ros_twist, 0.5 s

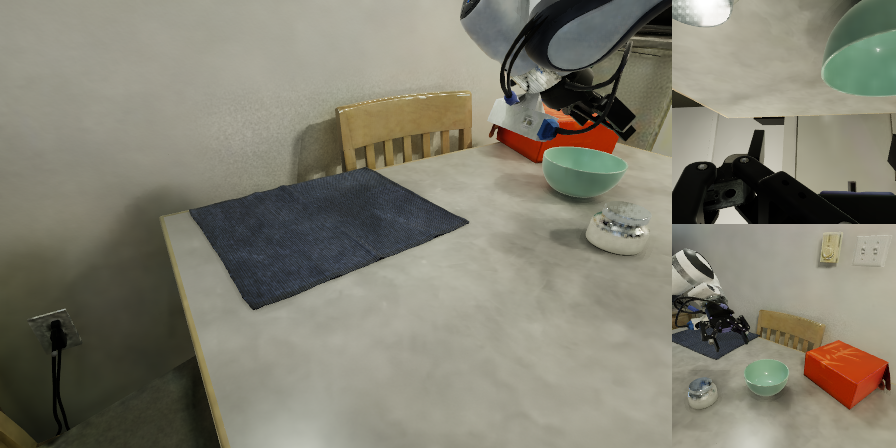R 605 -76 164, -26 -77 -59, 95 -31 -2, 88. Camera 261 637 356, 76 -41 -51, -48 -88 -1

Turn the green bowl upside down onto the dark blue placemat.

twist: {linear: {x: 0.035, y: 0.023, z: -0.041}, angular: {x: -0.14, y: -0.13, z: -0.30}}
gripper: {position: 0.088}
